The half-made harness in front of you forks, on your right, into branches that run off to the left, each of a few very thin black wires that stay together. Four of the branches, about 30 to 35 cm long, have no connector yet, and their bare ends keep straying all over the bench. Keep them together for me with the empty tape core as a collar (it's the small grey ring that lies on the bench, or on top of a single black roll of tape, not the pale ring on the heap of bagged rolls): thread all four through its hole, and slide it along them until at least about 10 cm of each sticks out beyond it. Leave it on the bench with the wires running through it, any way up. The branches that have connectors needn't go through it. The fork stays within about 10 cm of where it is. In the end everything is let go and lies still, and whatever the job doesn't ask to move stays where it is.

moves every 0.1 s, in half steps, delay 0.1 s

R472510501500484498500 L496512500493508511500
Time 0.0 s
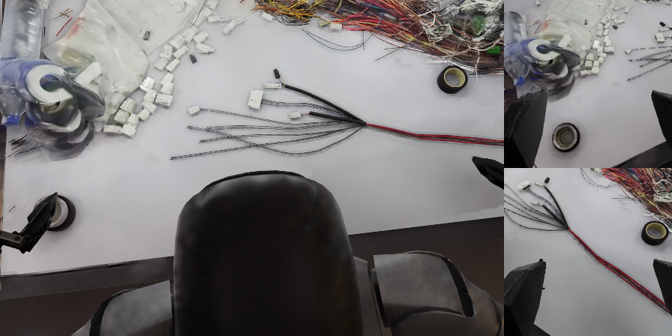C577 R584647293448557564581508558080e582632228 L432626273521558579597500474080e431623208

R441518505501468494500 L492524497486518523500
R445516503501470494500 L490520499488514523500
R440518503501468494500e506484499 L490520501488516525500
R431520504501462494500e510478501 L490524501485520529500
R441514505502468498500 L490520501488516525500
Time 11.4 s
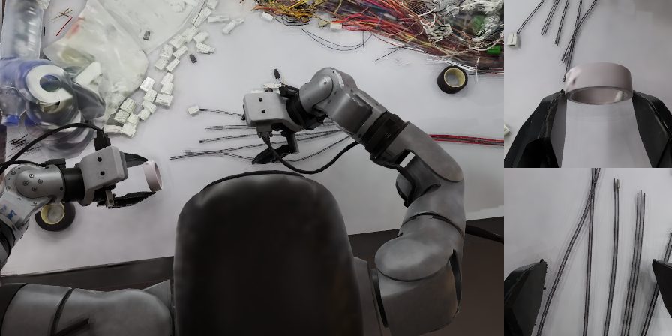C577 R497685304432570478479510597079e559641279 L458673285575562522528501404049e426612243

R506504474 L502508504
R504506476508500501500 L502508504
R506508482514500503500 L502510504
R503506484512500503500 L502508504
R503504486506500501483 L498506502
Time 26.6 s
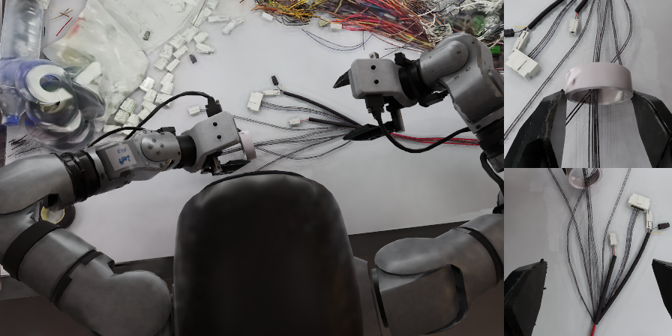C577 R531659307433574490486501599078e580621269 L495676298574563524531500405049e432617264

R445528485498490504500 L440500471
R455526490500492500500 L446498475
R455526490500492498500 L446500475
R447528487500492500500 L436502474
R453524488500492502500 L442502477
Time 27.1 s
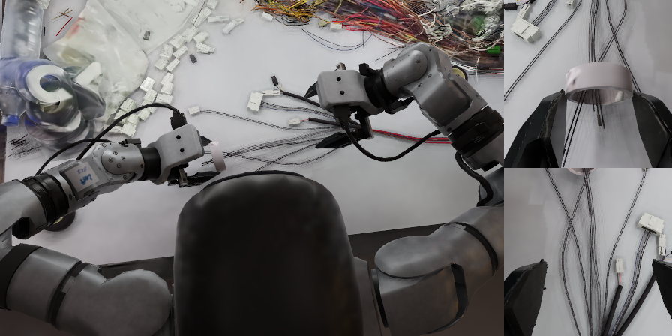C577 R521664305432572485481502598078e577625272 L482676293575562523530500405049e427615255

R455526488498492500500 L442500477
R455524490500492500500 L444502477
R455524492500492500500 L440502476
R474518494 L461502484
R478514496 L469502485
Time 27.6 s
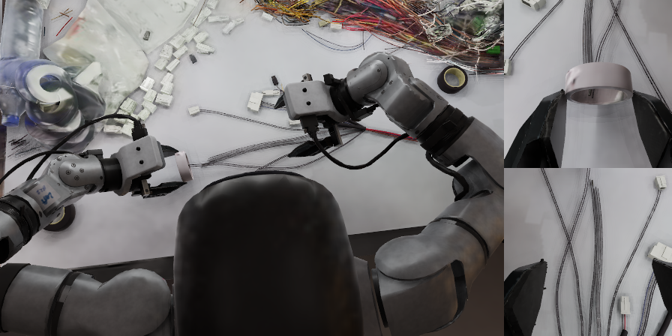C577 R510669303432571481475502597078e572630276 L469676289575562523529500404049e425613248

R478512494500496500500 L471502485
R474512494 L467502485
R478510496 L471502487
R482510496 L475504488
R484508497500496500500 L479504490
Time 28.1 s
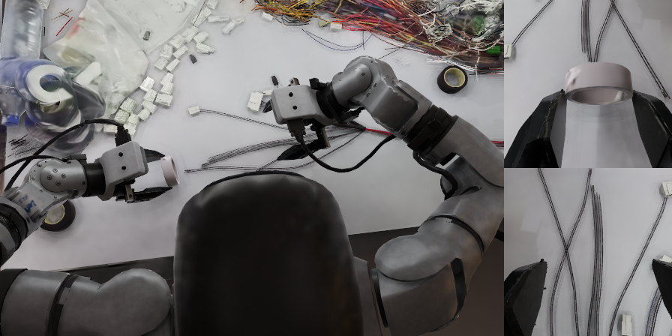C577 R506671302432570479473503596078e569632278 L464675287576562522528501404049e424613246

R486506497 L481502490
R486506497 L481502492
R486504495 L481502490
R486504495 L483502492
R490502497 L489502493
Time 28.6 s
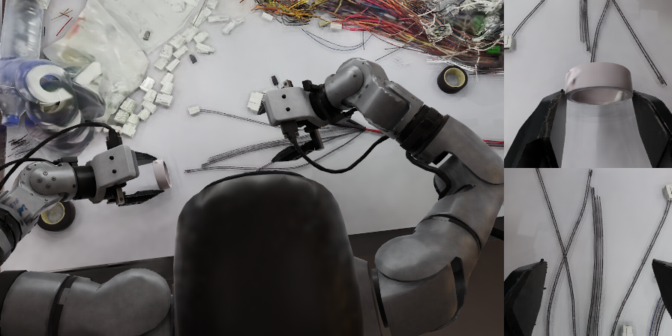C577 R504672302432570479473503596078e568633278 L461676286575562522527501404049e424613246

R492502497 L490502495
R494500497 L492502495
R494500497 L492502495
R494500497 L494502495
R494500495 L494502495
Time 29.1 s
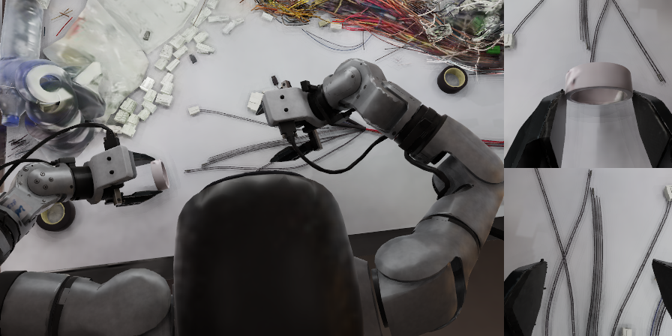C577 R504673302432570478472503596078e567633278 L460676285576562522527501404049e424613245

R496500498 L496502498
R496498498
hold
hold
hold
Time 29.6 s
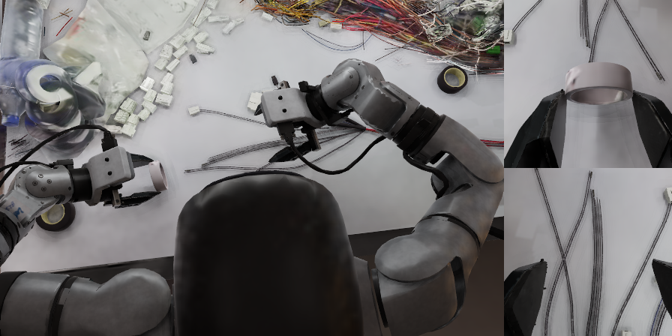C577 R503673302432571478472502596078e567633279 L460676285576562522528500404049e424613245

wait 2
R477512484504498502500
R457524468506498503500
R442534455508498503500
R461526466
R463530467506502499500
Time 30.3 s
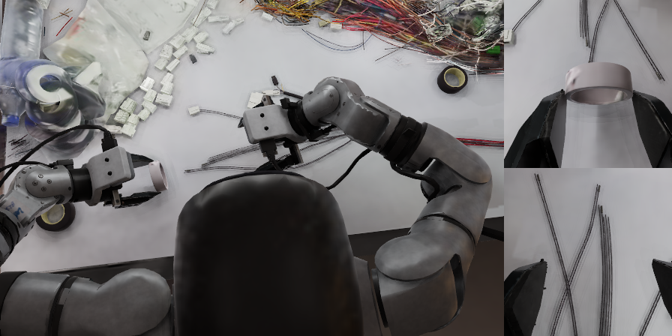C577 R495676296431570480470499596078e564637278 L460676285576562522528500404049e424613245

R457536464506502501500
R461530466
R478528480
R489528487
R493530491
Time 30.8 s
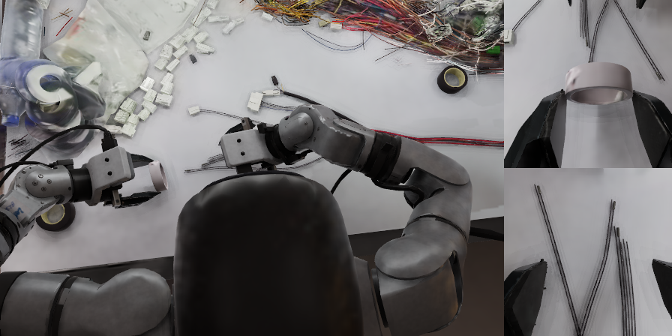C577 R488681291431570483471495596078e560642277 L460676285576562522528500404049e424613245

R498528496
R497520508
R494512520
R489508533494498497500
R488508539488498495500
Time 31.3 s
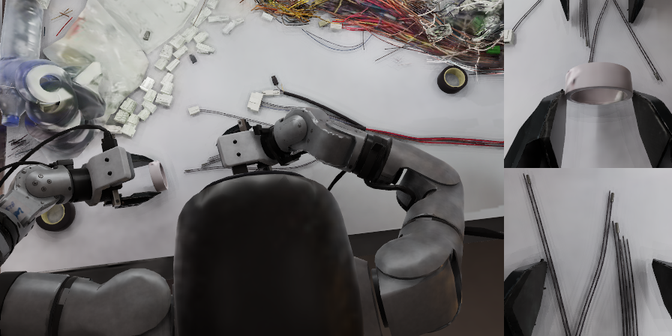C577 R486685293431570483471495596078e558643278 L460676285576562522528500404049e424613245

R491508535486500495500
R498508520490502497482
R503504508494502499482
R504504502498502500472
R504504500498500500480
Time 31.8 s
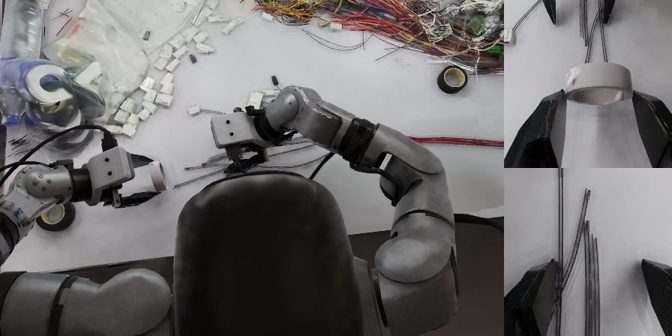C577 R485686298433571479471500596058e552642281 L460676285576562522528500404049e424613245

R504504498498500500471
R504504498498500500480
R514504495498500500482
R521504494498500500490
R523502490498500500495
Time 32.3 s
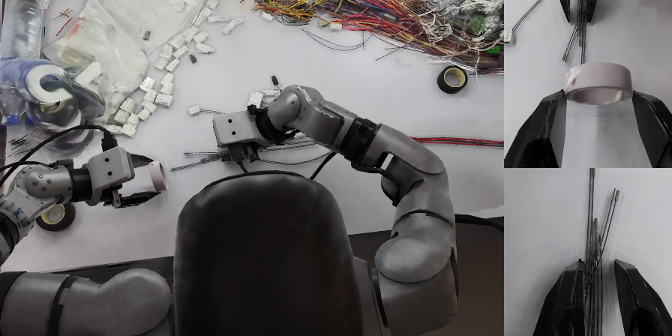C577 R486686299432570479471500596019e553642281 L460676285576562522528500404049e424613245

R517502491
R515502493498500498495
R514502495498500498495
R514502495
R516504495
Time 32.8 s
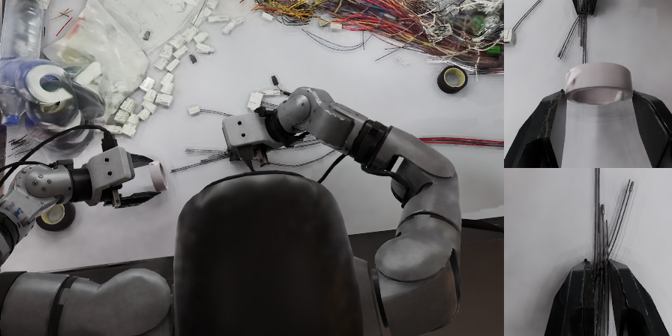C577 R489686298433571479471500596013e556641280 L460676285576562522528500404049e424613245

R514502495
R512502497
R508502497e503508492
R504502498e501508492
hold
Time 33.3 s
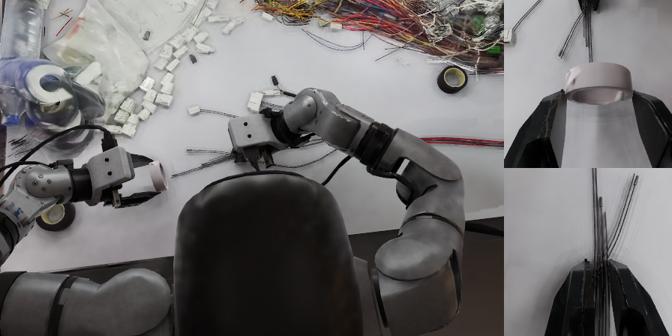C577 R491686297432570478471501596012e558642279 L460676285576562522528500404049e424613245

hold
hold
hold
hold
R502502500500500500494
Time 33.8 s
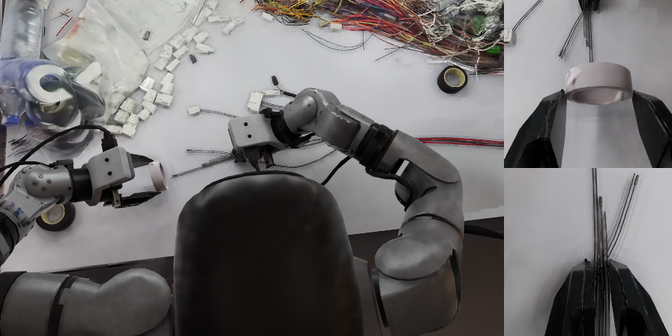C577 R491686297432570478470501596012e558642278 L460676285576562522528500404049e424613245

R502502500500502500494
hold
hold
hold
hold
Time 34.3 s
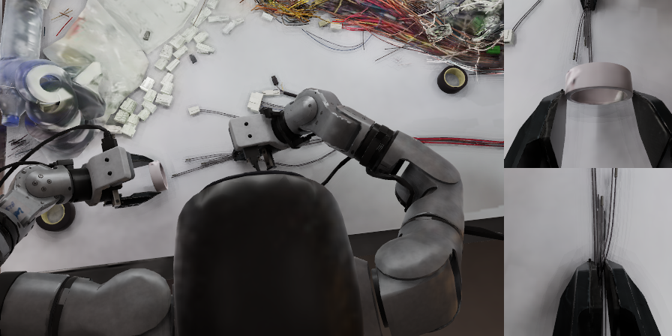C577 R491686297432570479471501596007e558642278 L460676285576562522528500404049e424613245

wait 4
R502488498498500502500 L498500500
R502474498497500506500 L498502502
R502454500495500514500 L498502502
R494434503496498524500 L500502502
R490446505498498522500 L510500505
R488466503501496514500 L519500510
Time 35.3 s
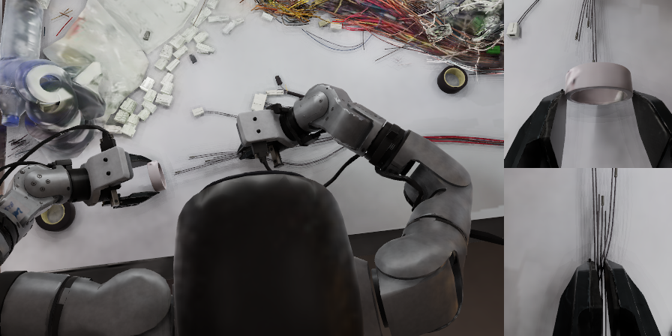C577 R493681297429567477472504596007e561641277 L459676285575562522529500404049e424613246

R488480503503496508500 L530496519
R490482503503498506500 L538490526
R490484505503498506500 L539486532
R490484505503498506500 L539486534
R491488505503498506500 L534490523
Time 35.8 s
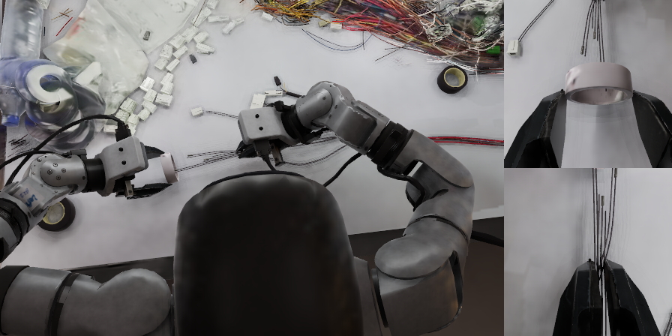C577 R493679297427564476471503596007e561641277 L465675289575562522528499404049e425613248

R496492502 L529494513
R498496502 L540502506
L554508507
L557508509
L555506511
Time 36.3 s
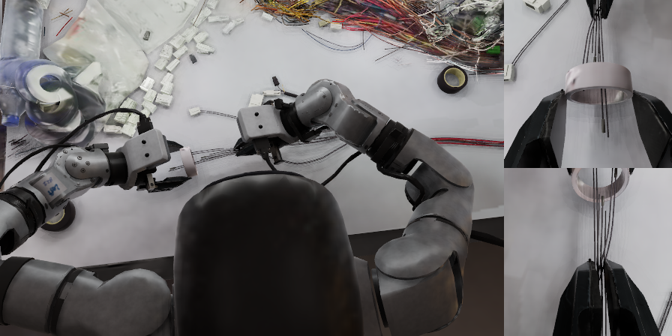C577 R492678297426563476471502596007e561641277 L473676291575562522529498404049e426614252

L553502515
L555500515
R504502500500500500523 L541498512
R508504503500500500523 L527496508
R531488509500502500514 L531494511
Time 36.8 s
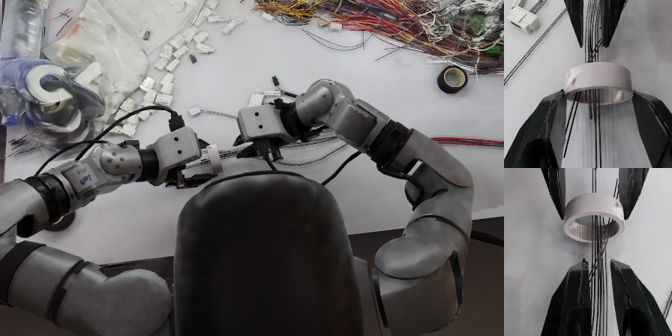C577 R492678297426563476470501595021e562640277 L483678293575563522529499404049e428616257

R555472517 L545492512
R567458518 L551492513
R543466510 L537492511
R545470510500502498515 L537492511
R555468513500504496515 L543490514
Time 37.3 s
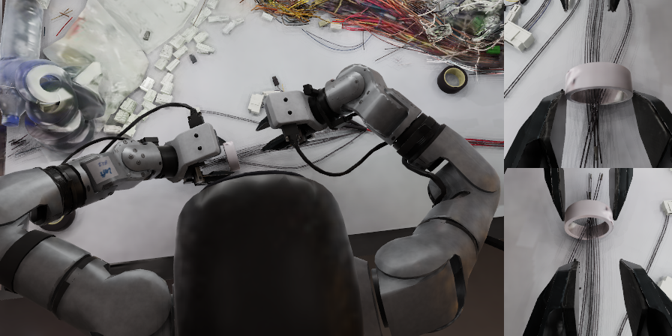C577 R503672301426563477472501596032e568636276 L490679295575563522529498404049e430618262

R571466518501508494508 L553490513
R549476512 L539490512
R549476514500506498518 L537490511
R560474520500508496518 L543490514
R578470525501512492510 L551490513
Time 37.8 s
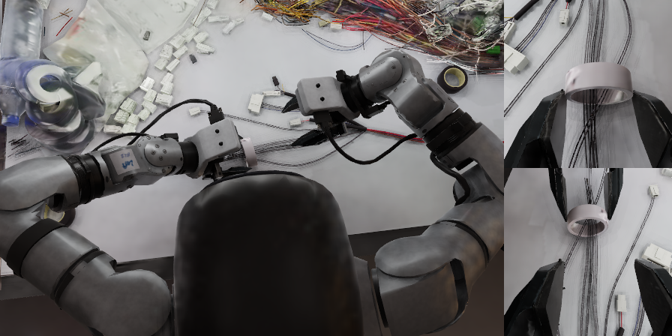C577 R515666304427566480475501597056e573630274 L498679296575563522529498404049e433620266

R557478519501508494500 L539490512
R551480517500508496519 L531490513
R547484516500508496518 L527490514
R551482519501510494510 L529488513
R543484514500508496500 L525488512
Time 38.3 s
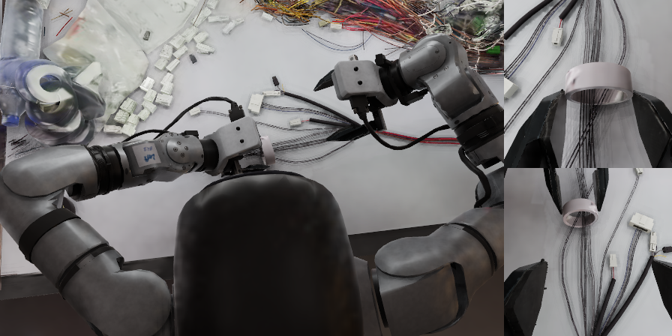C577 R527661308429569484480502598078e577625272 L505680297575563521529498404049e437621271

R537486511500508496500 L523488510
R531490511500506498500 L519488510
R527494508500506498500 L517488510
R521496508500506498500e506480497 L515488509
R516498505e506478499 L517490510
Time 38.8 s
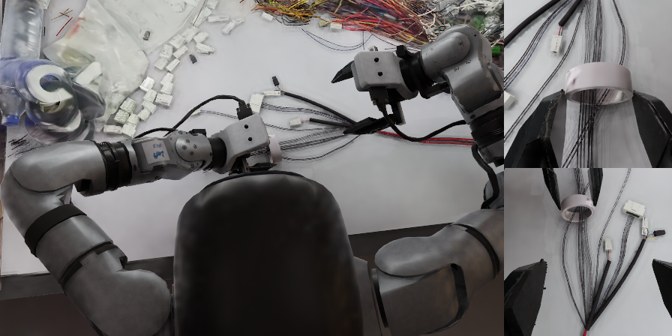C577 R532658310430570487483501598078e578623271 L507680298575563522529498404049e439622272

R510504501 L519492510
R508506501 L519494510
R508502503 L515494507
R508502503 L512496505
R506500503 L510498503
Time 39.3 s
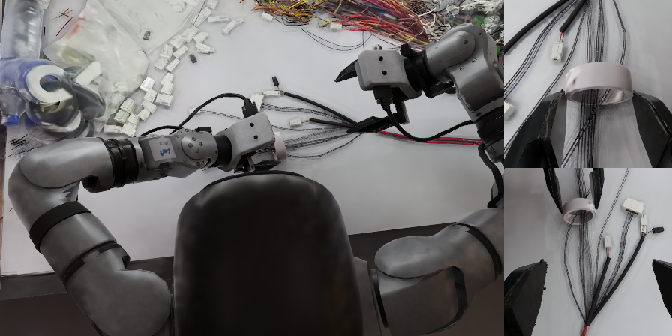C577 R533658310430570487483501599078e579621271 L509681299575562522529499404049e441623274

R504502500 L508498503
L506498503
L506498501
L506496501
L506496501
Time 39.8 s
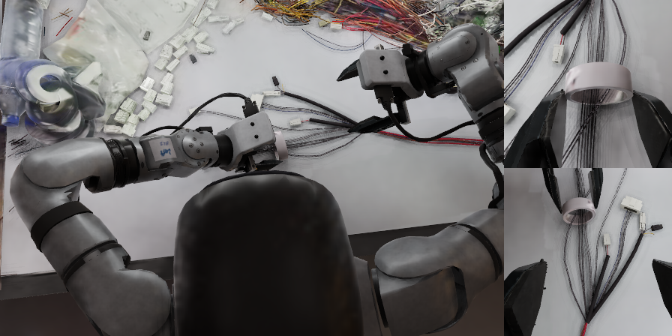C577 R534658310430570488485502599078e579620271 L510681300576562522530499404049e441623274

L506498501
L504498500
L504498500
hold
hold
hold
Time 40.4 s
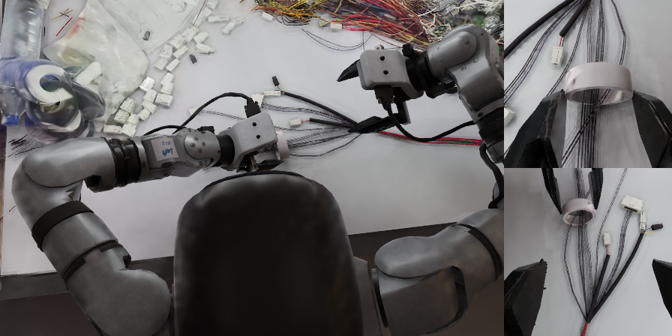C577 R534658310430570488485502599078e579620270 L510681300575562522529499404049e441623274

hold
L500498500500500500520
L500498500500500500520
L498496500500500500516
L498492500
L475452492
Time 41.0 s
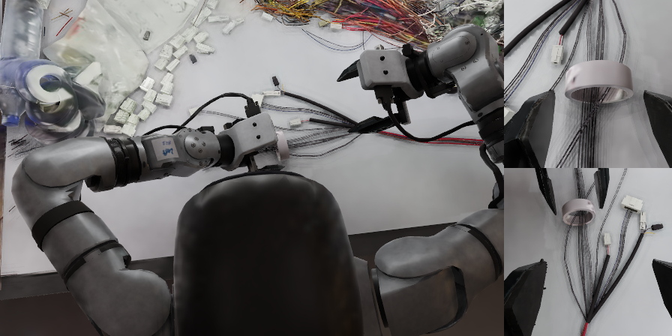C577 R534658310430570488485502599079e579620270 L510681299575562522529500404068e440622273

L451414486
L424406473498498500505
L420420457494502497505
L412432452494502497506
L408440452494504497500
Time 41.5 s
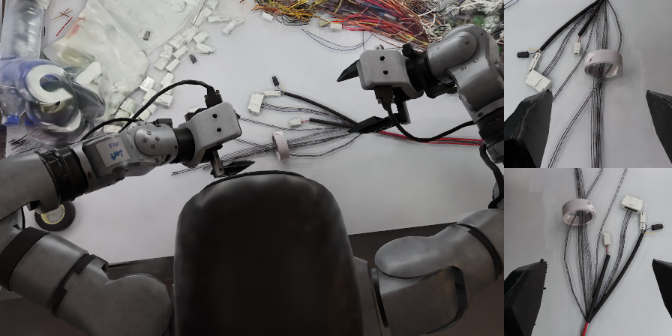C577 R534658310430570488485502599079e579620270 L494663297574562526531502405073e430610260

L404442453496506498507
L406442455496506500505
L440464471
L477486486
L496502496
